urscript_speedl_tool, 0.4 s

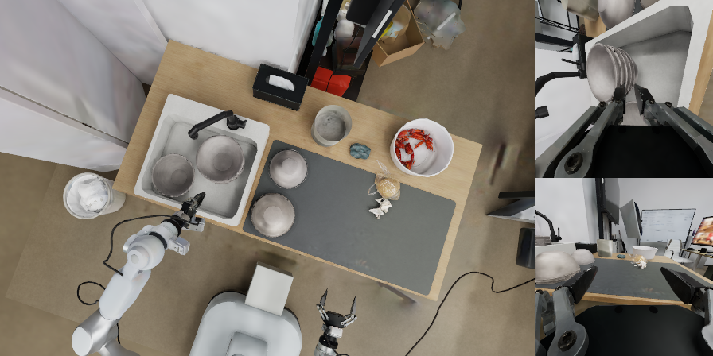R 276 1192 -320, 27 -3 96, 96 -5 -27, 101. L -222 1140 30, 39 72 58, -24 68 -69, 18. Camera 1324, 1 100 8, 100 -1 0

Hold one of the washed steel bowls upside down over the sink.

speedl(in_tool([0.000, 0.000, 0.000, 0.00, 0.00, 0.00]), a=5) # right
rq_move(0) # right
speedl(in_tool([-0.047, -0.049, 0.020, -0.21, 0.00, 0.36]), a=5) # left
rq_move(211) # left
